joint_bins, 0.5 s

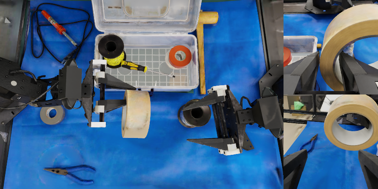R joints 27 -8 65 22 -58 -13, -106 -100 201, -13 99 -2, 99 13 3, 63. L joints -11 -5 53 -21 -37 15, -37 34 195, 3 -98 -20, -100 -2 -3, 19. Camera -140 10 678, 21 0 -98, 1 -100 0

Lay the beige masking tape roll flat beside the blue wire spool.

133 139 118 142 126 126 255 125 148 125 124 89 122 0
